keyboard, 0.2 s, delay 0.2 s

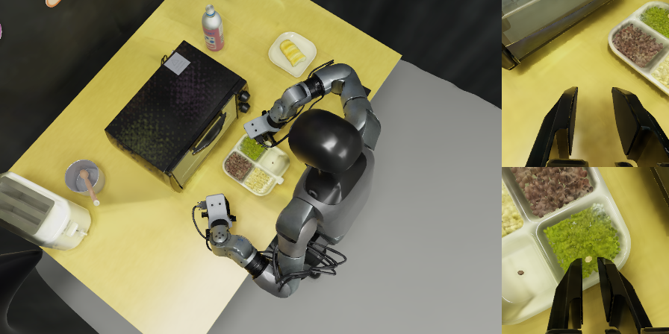R 24 1191 451, -42 88 -22, -45 1 89, 13. L -96 1162 254, -11 58 81, 99 -1 14, 30. Camera 1232, 0 96 29, 100 0 0

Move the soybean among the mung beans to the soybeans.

R> f4 x3
